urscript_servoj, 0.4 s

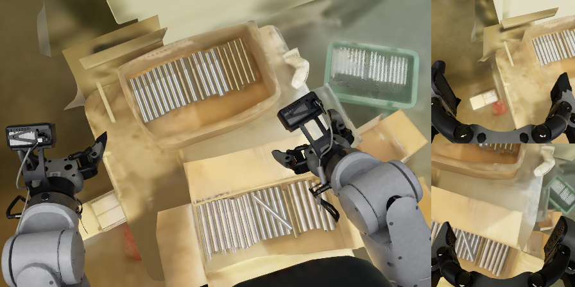R joints -94 -79 82 -136 -81 -1 84, 363 -172 192, 59 19 -79, 29 -96 -1, 121. L joints 89 -85 -93 -127 77 -7 -63, 457 233 245, 81 -15 -56, -16 -99 2, 121. Camera 227 28 1170, 16 -4 -99, -26 -97 0
servoj([-1.6374, -1.3872, 1.4266, -2.3806, -1.4063, -0.0108, 1.4663]) # right
rq_move(0) # right
servoj([1.5581, -1.4804, -1.6190, -2.2210, 1.3451, -0.1155, -1.1006]) # left
rq_move(0) # left

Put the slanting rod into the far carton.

servoj([-1.0632, -0.7225, 0.6037, -2.4511, -1.0815, 0.8196, 1.5311]) # right
